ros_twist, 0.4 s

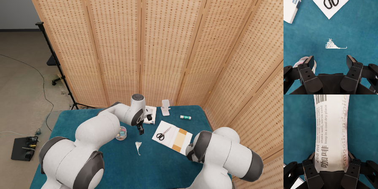R 362 -471 26, 5 -13 -99, -95 -32 0, 61. L 463 9 219, -3 -3 -100, -92 -38 3, 70. Camera -85 -6 1141, 70 0 -72, 3 -100 2

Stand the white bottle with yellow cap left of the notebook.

right_twist: {linear: {x: 0.001, y: 0.001, z: 0.131}, angular: {x: 0.00, y: 0.00, z: 0.00}}
right_gripper: {position: 0.021}
left_twist: {linear: {x: -0.120, y: 0.236, z: 0.071}, angular: {x: -0.02, y: 0.01, z: -0.37}}
left_gripper: {position: 0.078}
